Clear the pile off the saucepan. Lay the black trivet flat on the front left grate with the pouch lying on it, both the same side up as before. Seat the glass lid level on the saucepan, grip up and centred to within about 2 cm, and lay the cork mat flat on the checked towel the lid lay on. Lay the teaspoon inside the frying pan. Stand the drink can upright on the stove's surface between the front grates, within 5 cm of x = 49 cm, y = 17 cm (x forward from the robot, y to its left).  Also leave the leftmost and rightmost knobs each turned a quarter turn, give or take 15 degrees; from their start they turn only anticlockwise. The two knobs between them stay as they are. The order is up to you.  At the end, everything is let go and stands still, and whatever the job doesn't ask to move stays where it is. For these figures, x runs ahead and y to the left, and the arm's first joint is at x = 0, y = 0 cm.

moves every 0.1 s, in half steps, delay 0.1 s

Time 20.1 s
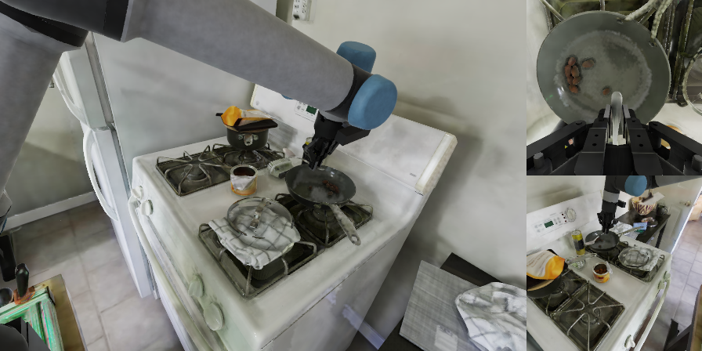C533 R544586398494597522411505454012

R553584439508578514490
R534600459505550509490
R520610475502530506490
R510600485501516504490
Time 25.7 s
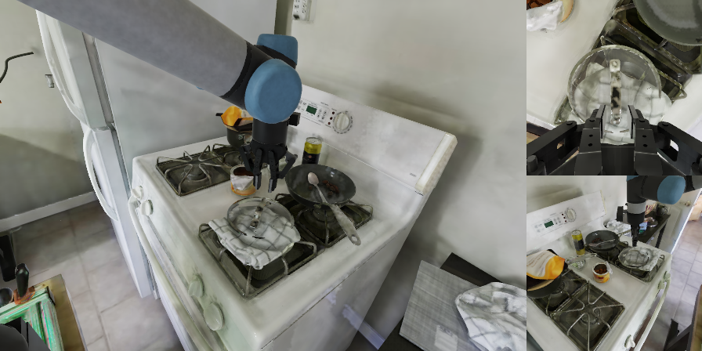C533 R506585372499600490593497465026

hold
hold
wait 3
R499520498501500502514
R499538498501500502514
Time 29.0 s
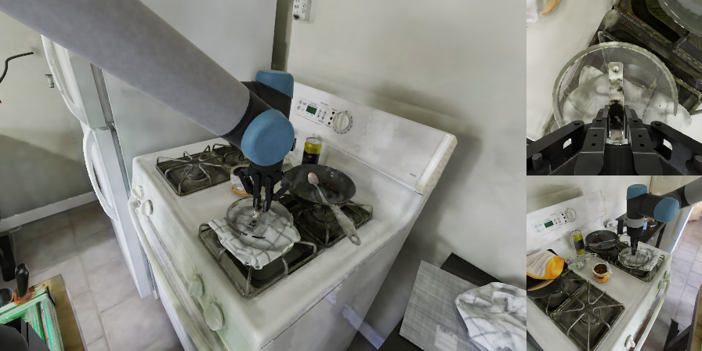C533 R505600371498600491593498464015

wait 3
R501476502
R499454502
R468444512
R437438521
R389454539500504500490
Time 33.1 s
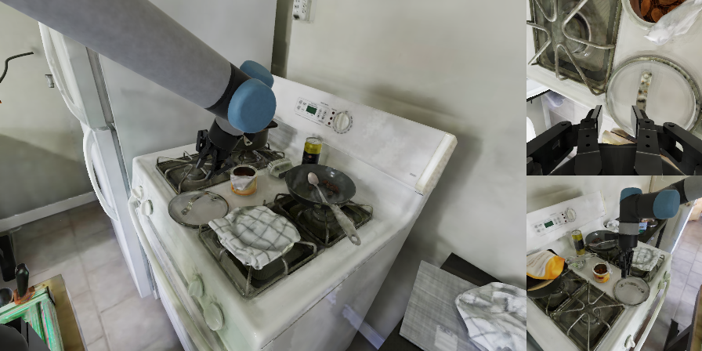C533 R465590400448582524561555443034

R507406581615546579500
R505412586617556570500
R503426595613572558500
R505438603607584552500
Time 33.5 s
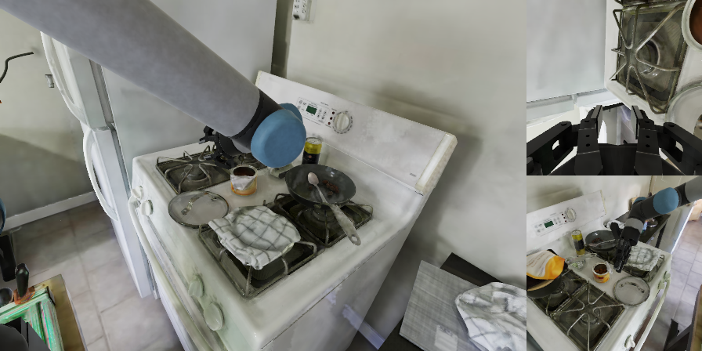C533 R464578410435540565527592472034

R514456604590594542500
R519478584563584531500
R528496588550592529500
R539524591530602524500
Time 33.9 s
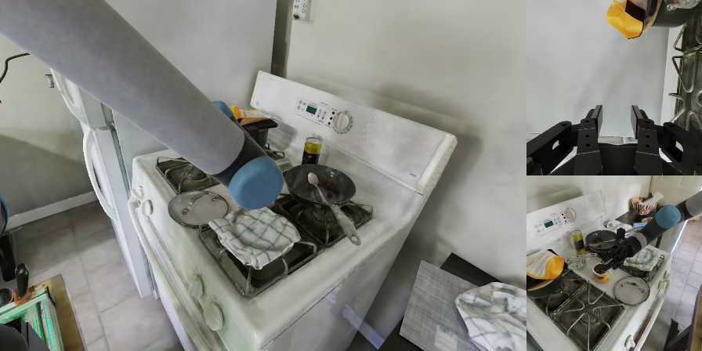C533 R465571423460500591505600503034

R547544597518612524500
R554562592502616522500
R559578587487618520500
R555584573476616518500
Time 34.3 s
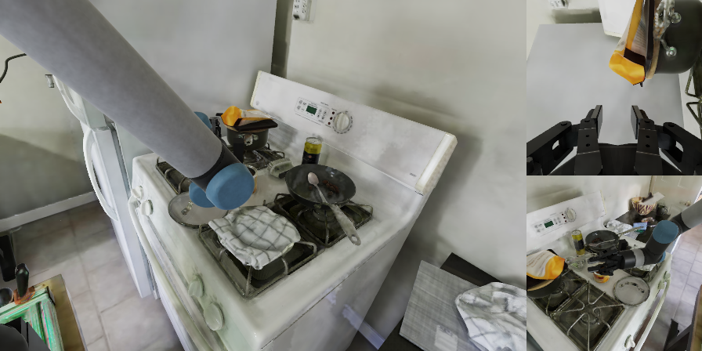C533 R471575435505490599498599510034

R548584563467614516500
R533566549466608512500
R518548539465604508500
R503528524470586505500
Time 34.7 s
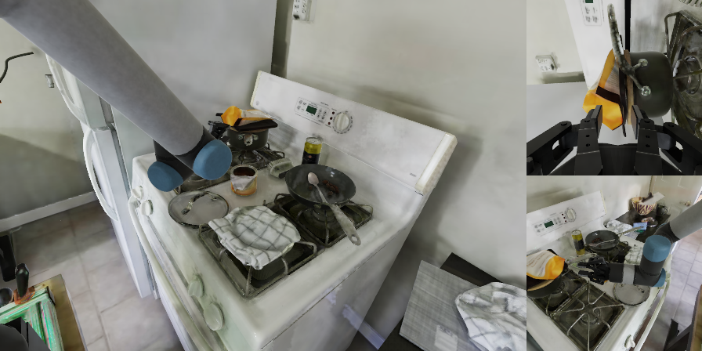C533 R477584443549503587493600500034

R491514513475570501500
R489506505484546501500
R492502500489528499500
R496502499496514499500
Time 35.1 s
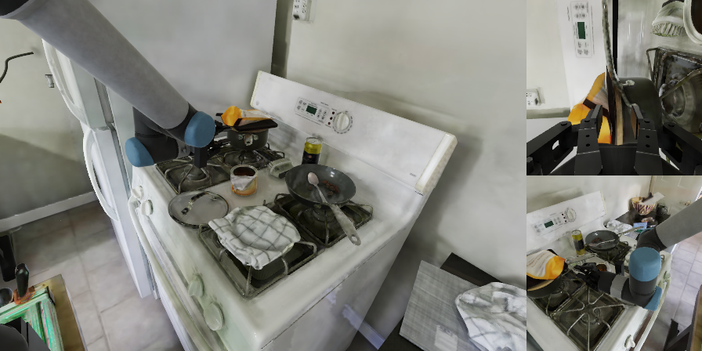C533 R476585445570512570491599492034

R498502501498508501500
hold
hold
hold
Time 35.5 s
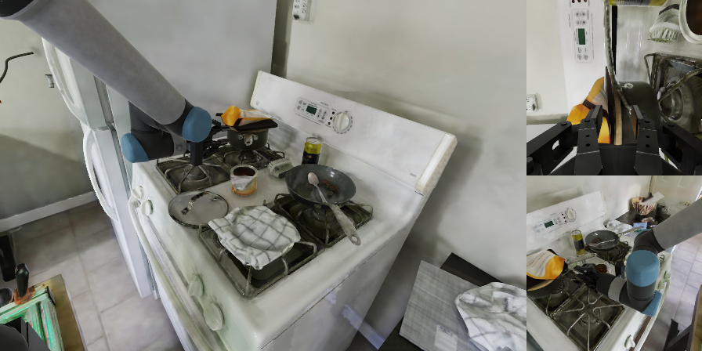C533 R476585444573512568491599492034

hold
hold
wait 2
R514500513500498500493
R526500524500500500493
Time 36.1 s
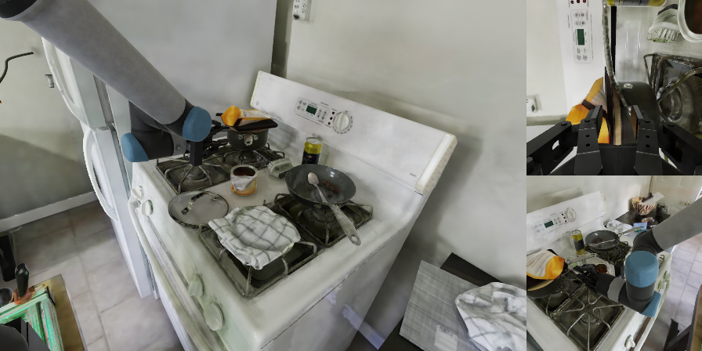C533 R476586445573512568491599492034

R542500538500500500493
R553502547
R558502549
R558502548
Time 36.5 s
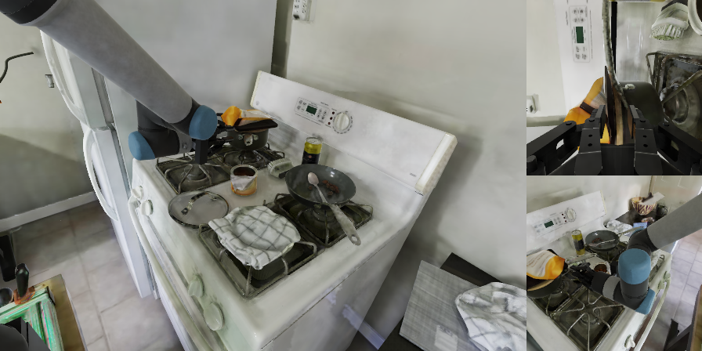C533 R480586450572512568490599492027

R546502534
R532502522
R520500511
R512500505
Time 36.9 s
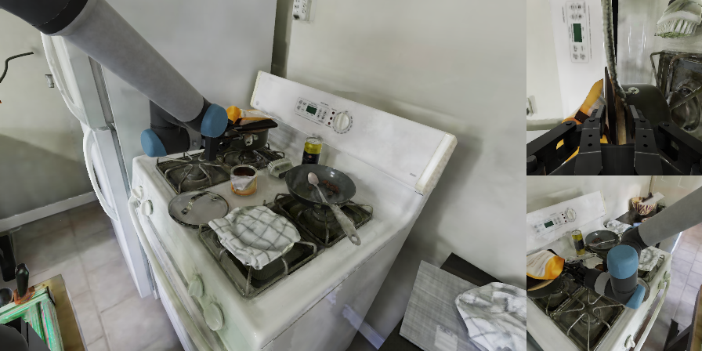C533 R485586454573512568490599492027

R508500500
hold
hold
hold
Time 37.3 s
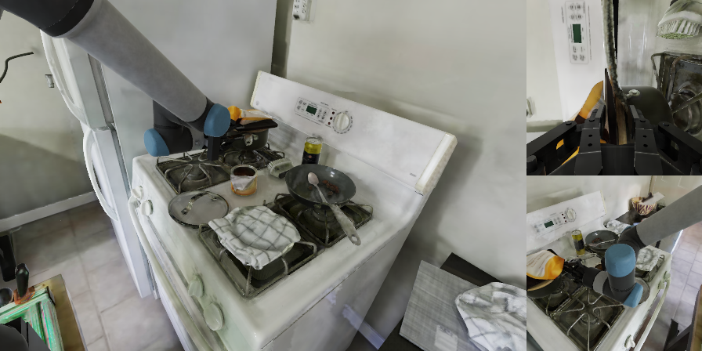C533 R487586454573512567491599492027

hold
R496500499
R496500499
R496498499
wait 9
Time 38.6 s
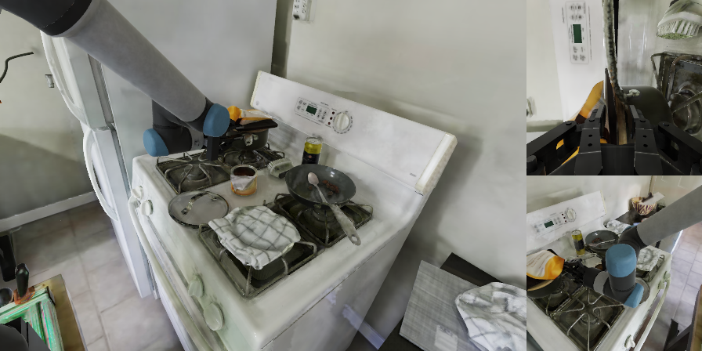C533 R486586454573512568491599492027

R502500499500500500473
R502500499500500500473
R502500499500500500473
hold
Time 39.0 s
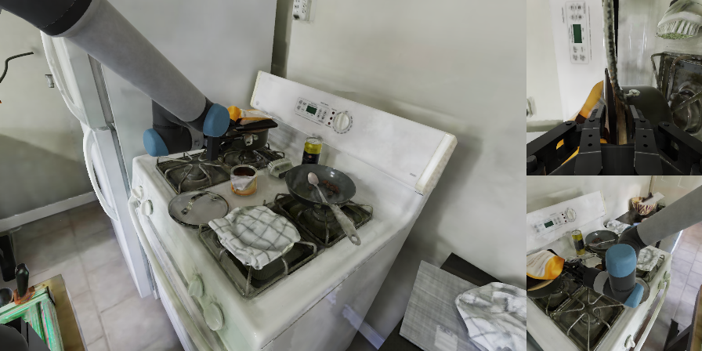C533 R486586454573512568491599492014

R502500499500500500486
R502502499500500500489
R502502499500500500489
R502502499500500500489
R500502500
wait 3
R500484500
R500466500
R498444499
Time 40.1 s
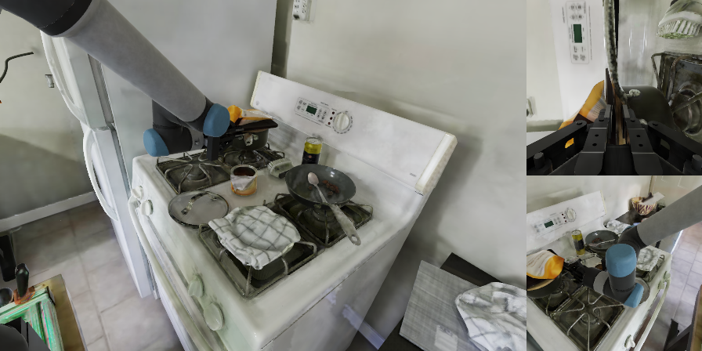C533 R486585454573513568491599492011

R497424497
R477420480501502498490
R458424464
R425444437503504495490
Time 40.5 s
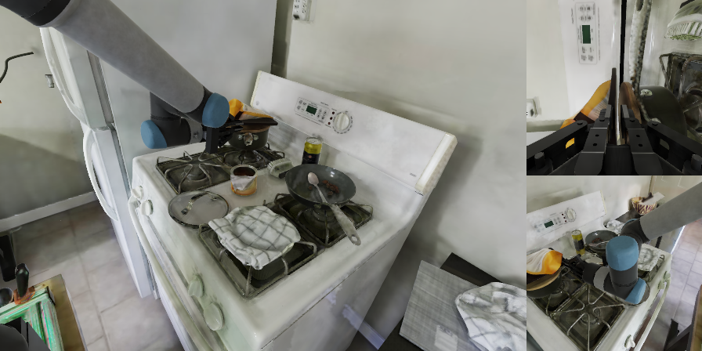C533 R485578453573513567491599492010

R396464416505506494490
R374482398505506494490
R363492388505508494490
R357498382507508494490
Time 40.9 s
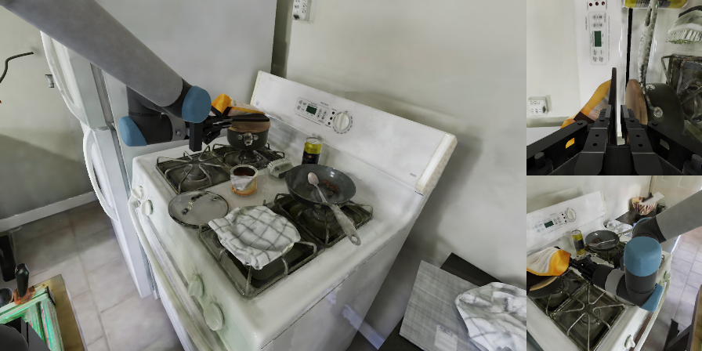C533 R473574442575510566492599493010

R354500378507508494490
R351502377507508494490
R351504377507508494490
R365526390503506495490
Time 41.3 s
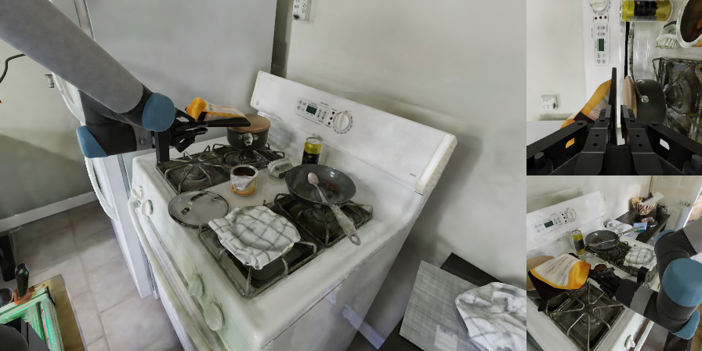C533 R456575428577507563495600495010

R381548402498506499490
R414578427492504502490
R439602449487502506490
R464612471486502508490
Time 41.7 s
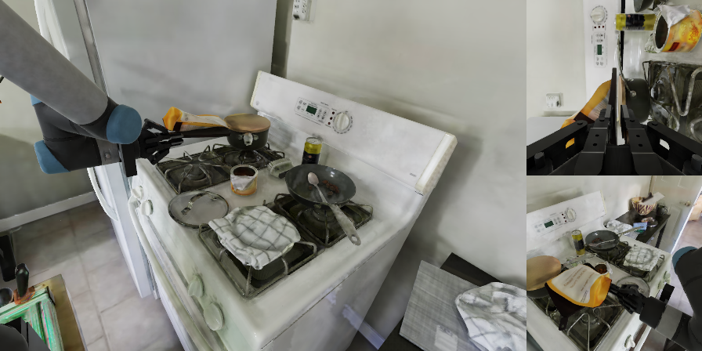C533 R443582417579508561495600494010

R478616483486500508490
R487600491490500507490
R493582496491500505490
R495564497
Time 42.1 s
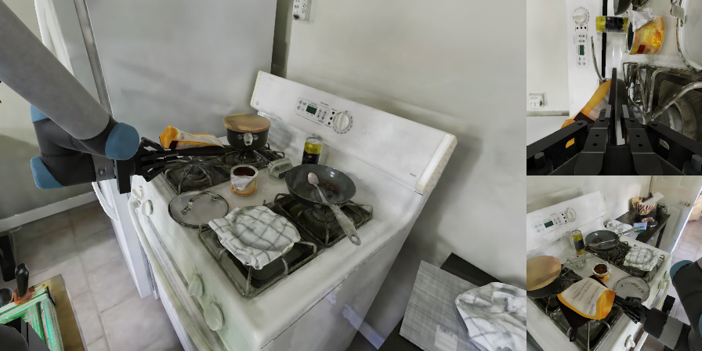C533 R441595415579514560491599488010

R496552499
R496536499
R496522501
R496512501
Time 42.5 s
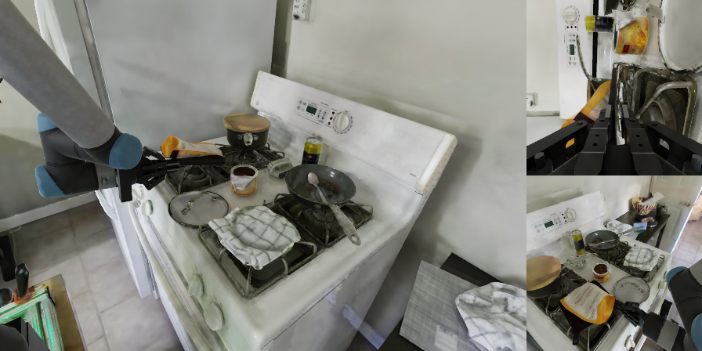C533 R441600415579515560491599487010

R496506501
R496502501
hold
hold
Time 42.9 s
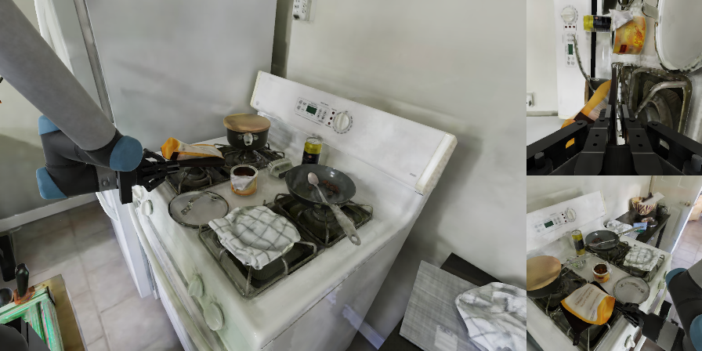C533 R440601415579515560491599487010

hold
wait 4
R502504499499500504530
R502506499498500507530
R502512499495500512530
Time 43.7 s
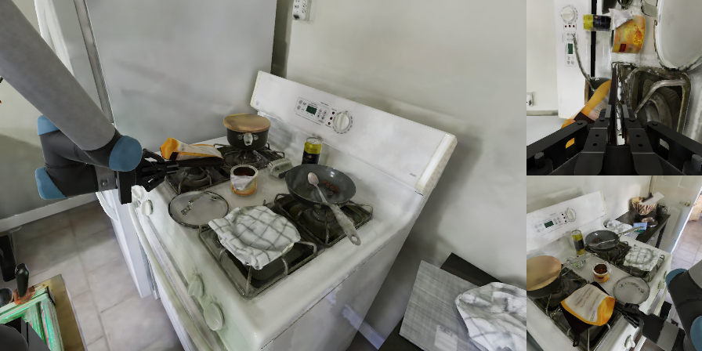C533 R440602415578516560490599486010

R502514501492500517530
R502514501491500519521
R502514501489502520506
R502516501490502522500
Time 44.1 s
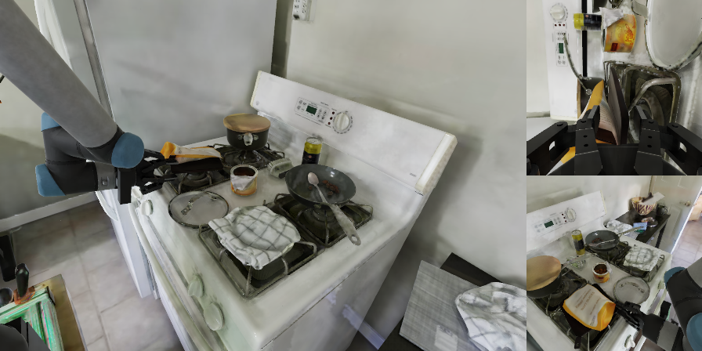C533 R440604415577523559483597483040

R502516501490502522500
R497514497490502522500
R491514492489502520500
R472504477494500514500
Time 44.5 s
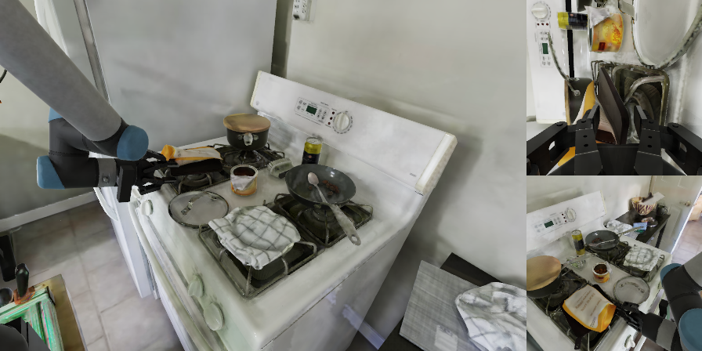C533 R439606414575533558475594479040

R456494463497500509500
R451458462499496504500
R454426464501492502500
R468378476502486499500
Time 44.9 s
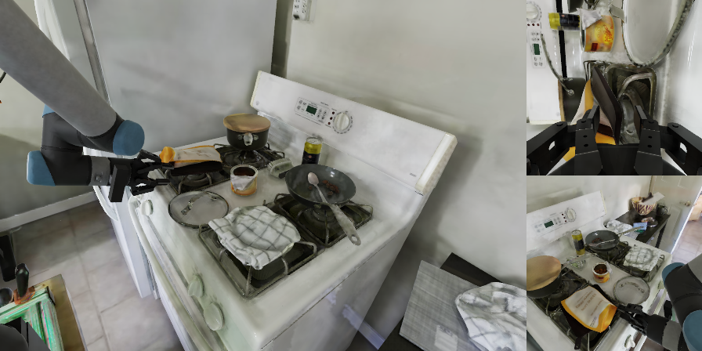C533 R434604411573537557471593477040

R483340491501480498500
R513334517503470497500
R539338539503464497500
R576378567505458496500
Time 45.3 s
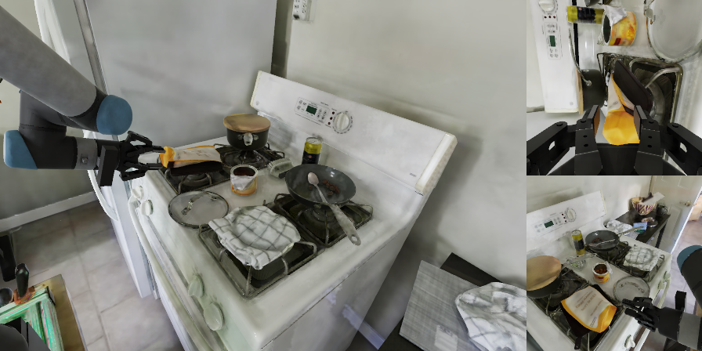C533 R433587411568536564474593475040

R608416589507456494500
R633454611507454494500
R649482625507452494500
R659498637507452494500
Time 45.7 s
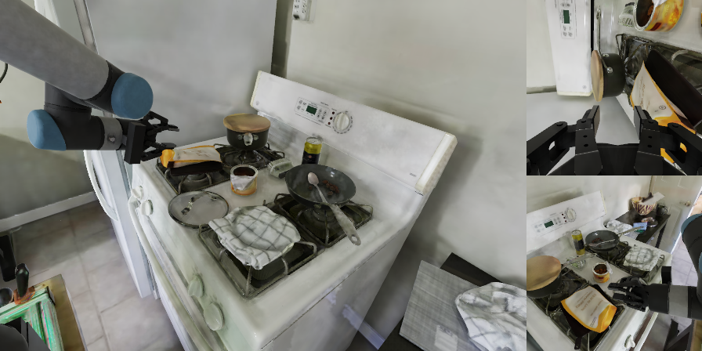C533 R445578422555533577480594473040

R665510641507452496500
R655522644505458496500
R646532647505464496500
R615536627503474497500
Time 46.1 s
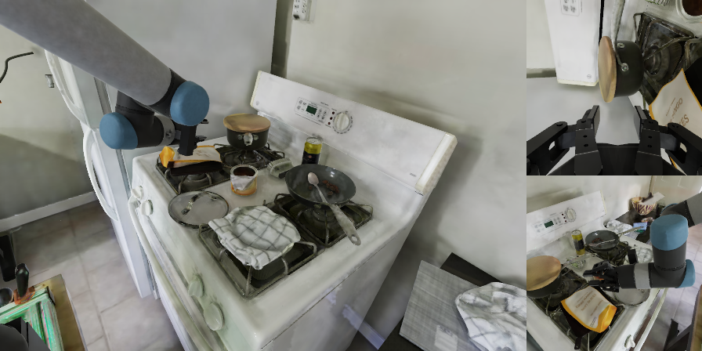C533 R463579440540530587487595472040

R586538606501484498500
R554530572502490499500
R534520544
R519512523
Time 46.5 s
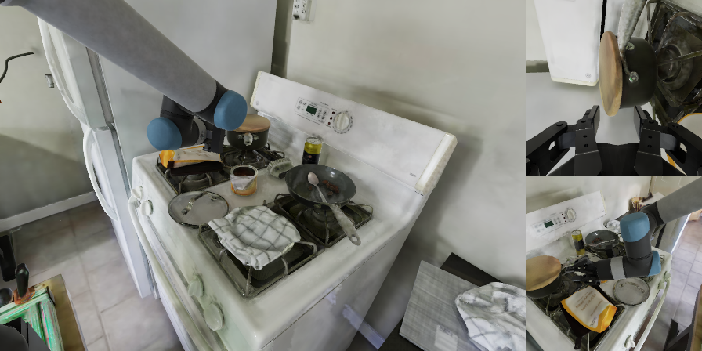C533 R473583452534529590490596473040

R514506511
R509502503
R508500500
R506500500
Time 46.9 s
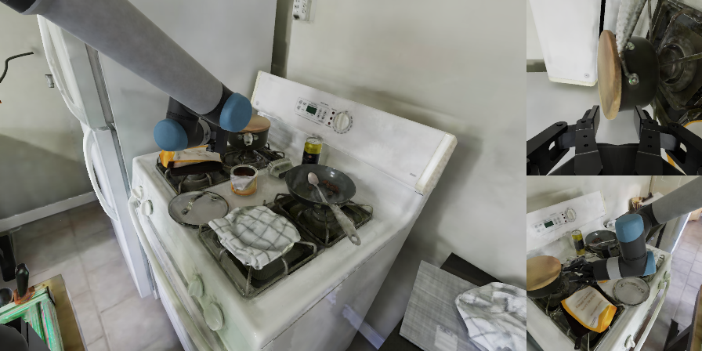C533 R474584453533529590490596473040

R504498499
hold
hold
hold
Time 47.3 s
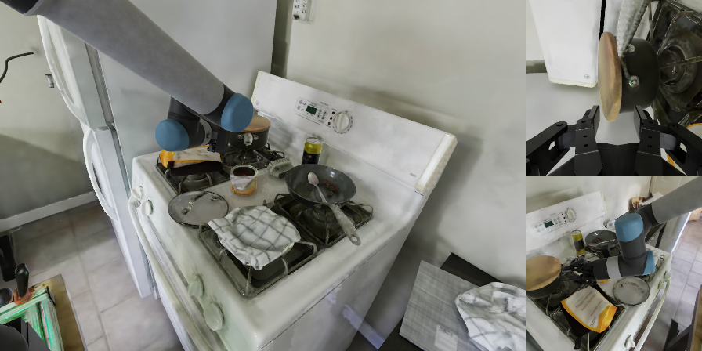C533 R474584453533529590490596473040

hold
R510504512500492500490
R521506523499482498490
R530512539499480498490
R534518551500480500490
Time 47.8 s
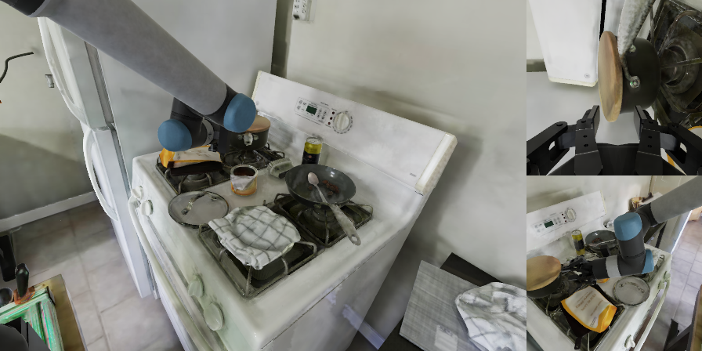C533 R476584455530529591491596472032

R529520556500486500500
R523520558500492500500
R515516544
R509512531
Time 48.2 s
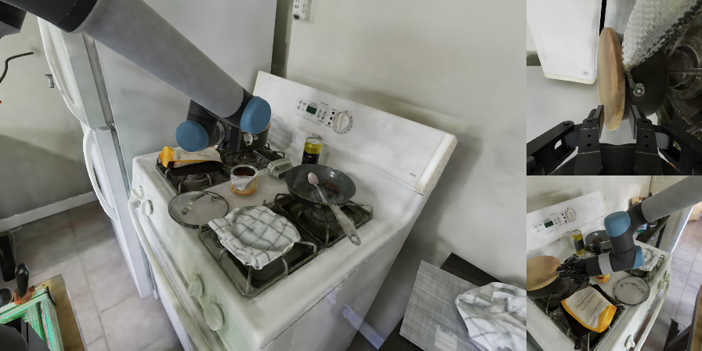C533 R479586461525529593493596472030

R503508518
R499506511
R497504505
R495504504
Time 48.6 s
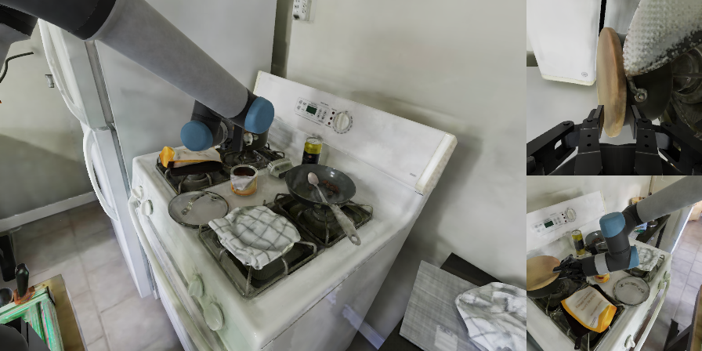C533 R480587463525529593493596472030

R495504504
R496502501
hold
hold
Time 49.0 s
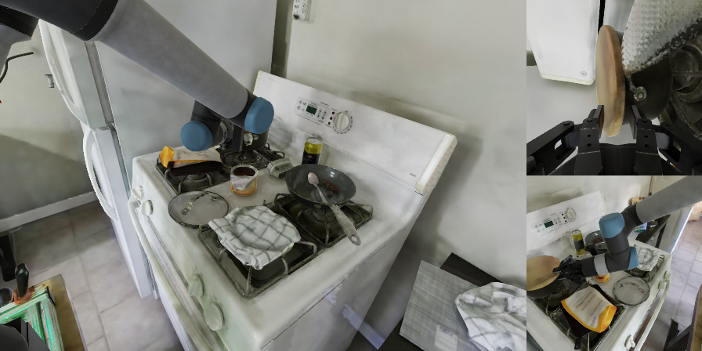C533 R480587464524529593493596472030

hold
hold
R500500500500500500470
R500500500500500500470
R500500500500500500470
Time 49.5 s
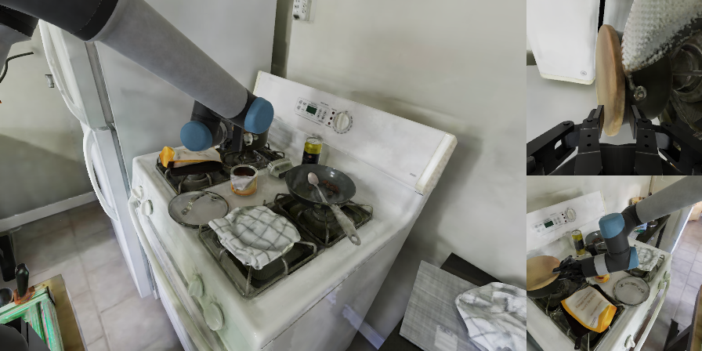C533 R480587464524529593493596472030

hold
R500500500500500500483
R500500500500500500488
R500500500500500500488
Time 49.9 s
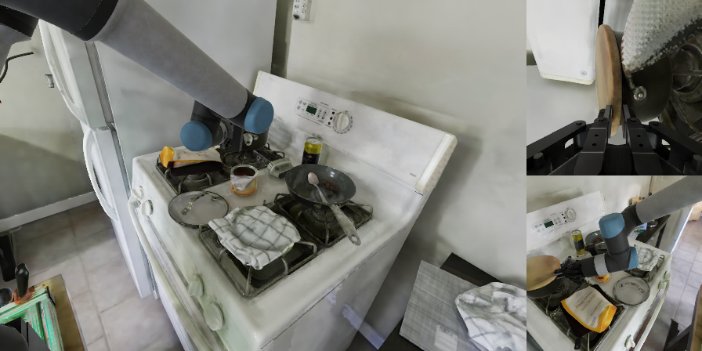C533 R480587464524529593493596472012

R500500500500500500488
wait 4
R499480496510500497490
R498458494520500496490
R498432486535500492490
R498410480545502489490
R491404448546510486490
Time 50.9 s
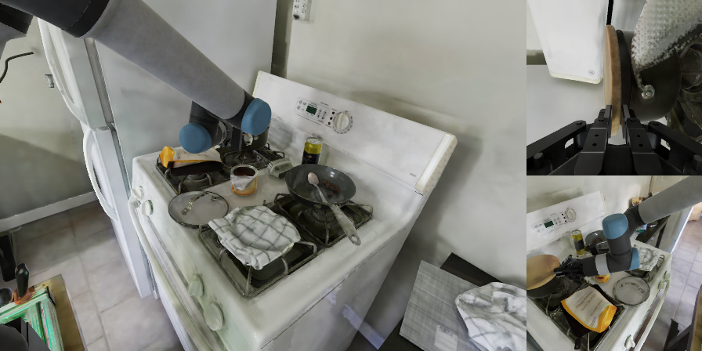C533 R479582463525520595495598481011

R484406419542518488490
R473424372530532489490
R466440335521544492490
R461454305512554497490
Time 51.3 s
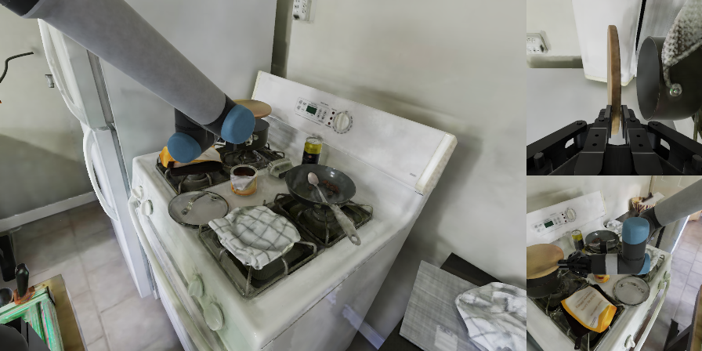C533 R477572453534503594499600497011

R459464289506560498490
R464478279499562502490
R471488273493564506490
R485506271488564510490
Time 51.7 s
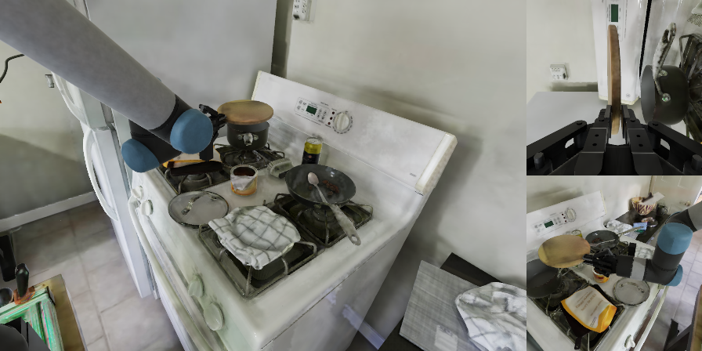C533 R473568428556502583499600499011

R493522271484562515490
R504538272478562519490
R514552273474560524490
R525560274471560527490
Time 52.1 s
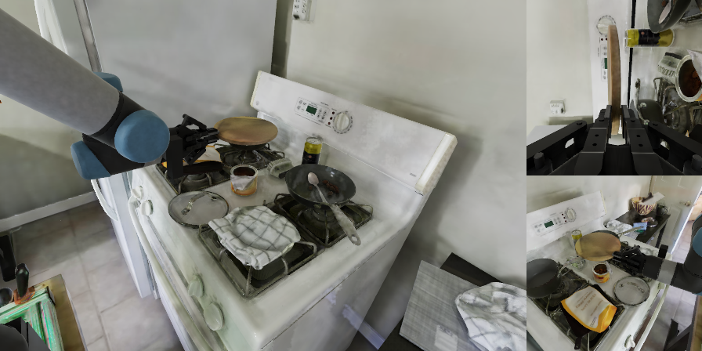C533 R472571401575511566491599493011

R532566276467560531490
R535570285468558532490
R537572293468556532490
R530572333474546526490
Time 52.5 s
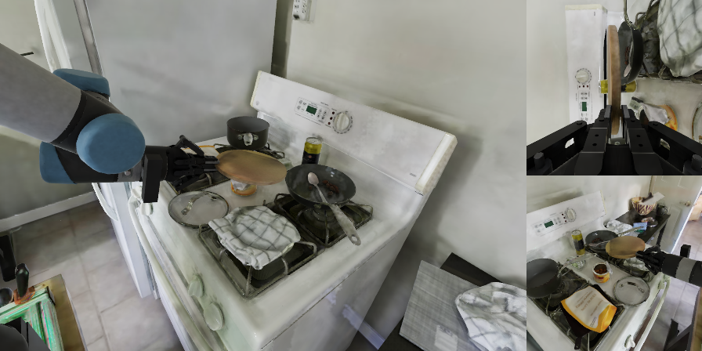C533 R477579375585529543476596483011

R522572370481536520490
R513570411487526512490
R508572441492516509490
R504568463495510506490
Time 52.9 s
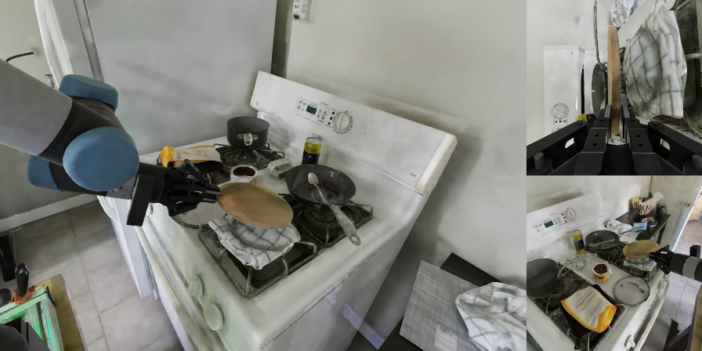C533 R479587361588538528466592480011

R501566477497506503490
R500548485
R502534491
R500520494
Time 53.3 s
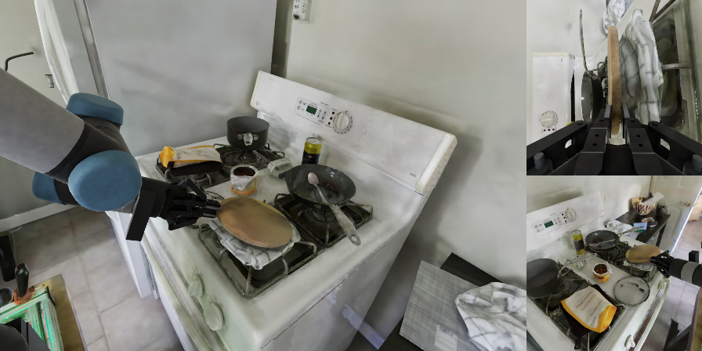C533 R479594359588540526465591480011

R500512494
R500508494
R498506494
R499504496
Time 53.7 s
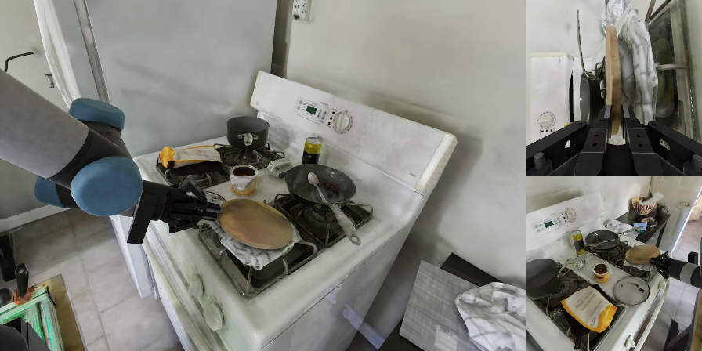C533 R480595358588540526465591480011

R499502496
hold
hold
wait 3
R501498502502500506517
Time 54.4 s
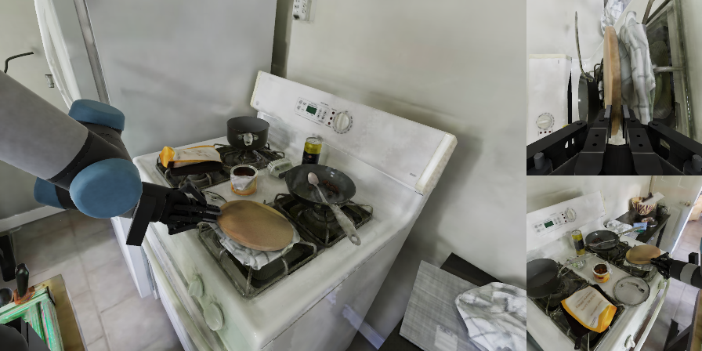C533 R479596358588540525464591480011

R501498502501500512517
R501496502502502522517
R501494502504502528517
R499492502503502532509
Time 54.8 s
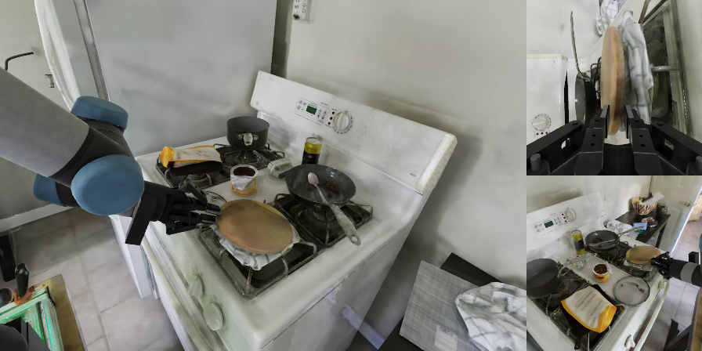C533 R479596357585546525458589480027

R494490502504504534500
R474488497502500527500
R453486491499498517500
R450480500487482506500
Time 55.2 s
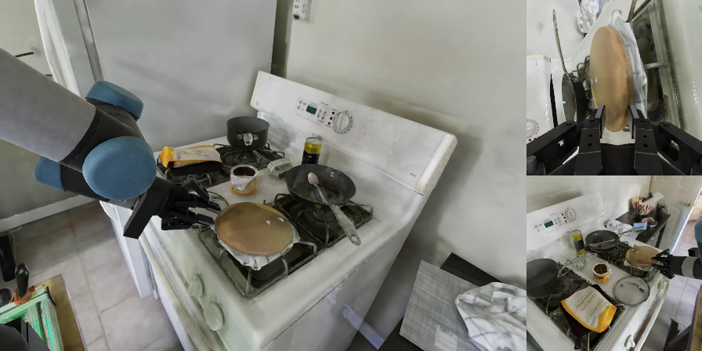C533 R477595357579556525447583481027

R451476512475466499500
R457470529456442492500
R461466545440422488500
R464466556429408486500
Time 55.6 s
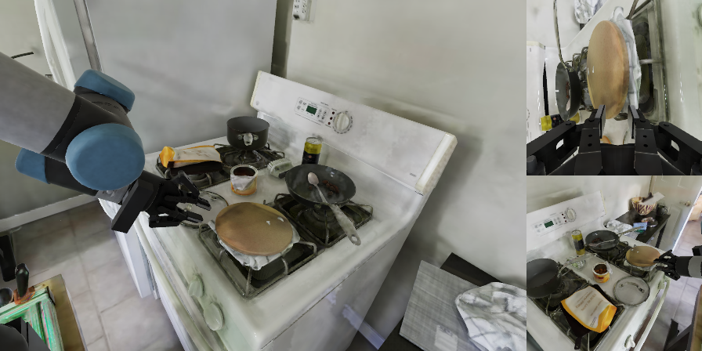C533 R471593358575560529451579463027

R467466564423400481500
R469476565424394475500
R470486567428392467500
R470502567432388460500
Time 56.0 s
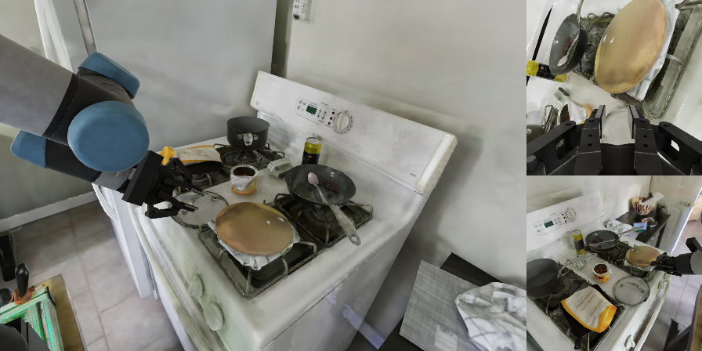C533 R467590365565565539481563425027

R470514569434386455500
R470522567438386452500
R472528567440386451500
R474530566442388451500
